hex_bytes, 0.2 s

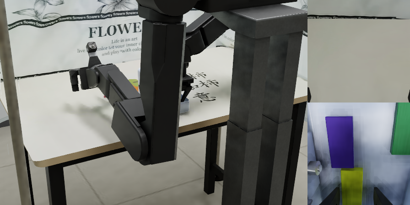R 69 577 1292, -1 100 -5, -44 4 90, 34. L -215 524 1368, -46 35 81, 87 2 49, 99. Camera 601, 0 41 91, 100 0 0

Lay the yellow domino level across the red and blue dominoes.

7FA8038027F87FA7F9A95800800800800800800034
